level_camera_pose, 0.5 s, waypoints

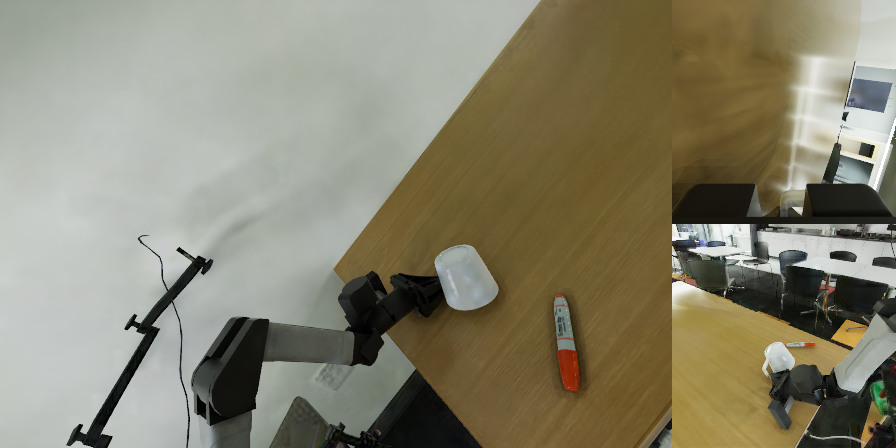R -194 527 423, 74 41 53, 28 -91 30, 5. Camera 547, -46 46 76, 71 71 0
R451632356574541553528409530005

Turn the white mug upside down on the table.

R452632358573540555531408526000
